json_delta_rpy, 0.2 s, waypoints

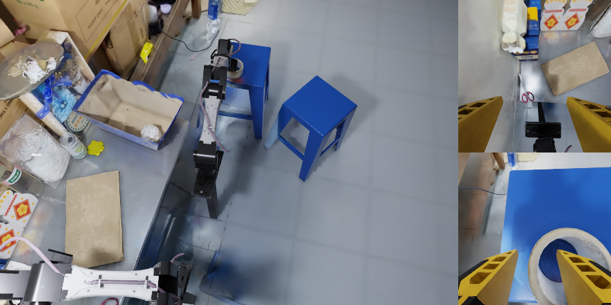R 80 -889 -107, 4 -62 -79, -100 -6 0, 56. L 270 279 306, 46 1 -89, 1 -100 0, 94. Camera -197 234 1183, 10 -43 -90, -97 -23 0

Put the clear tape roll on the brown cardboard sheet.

{"right": {"position": {"x": 0.0, "y": 0.0, "z": -0.2}, "grip": 0.17}, "left": {"position": {"x": 0.0, "y": 0.0, "z": 0.1}}}
